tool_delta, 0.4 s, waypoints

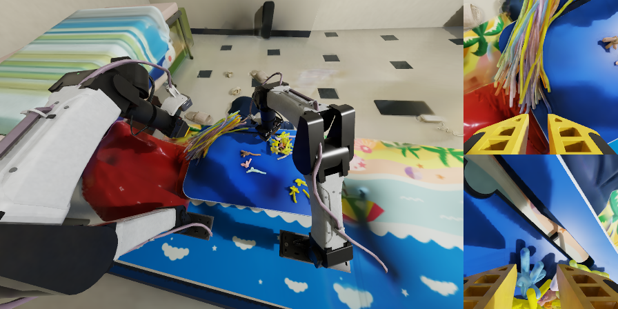R 136 531 365, 19 98 1, 75 -15 64, 32. L -203 352 288, 25 91 34, 82 0 -58, 15. Camera 562, -8 89 45, 100 8 0

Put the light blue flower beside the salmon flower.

R498496516502496500501 L500500500500500500501
